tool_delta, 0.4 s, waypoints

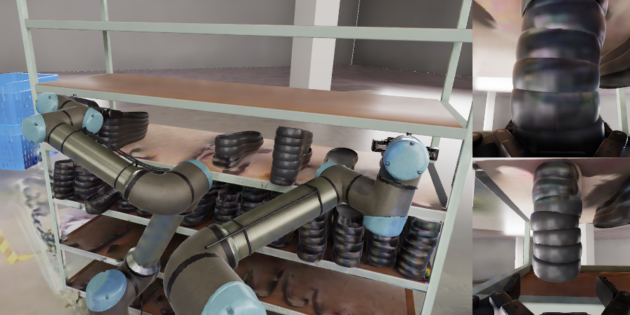R 443 264 892, 41 18 89, -91 -1 42, 88. L -471 298 1359, 30 27 91, -95 0 31, 82. Camera 1319, 1 32 95, 100 -3 0

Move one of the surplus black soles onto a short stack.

R500500500500501500500 L488501495499492500460
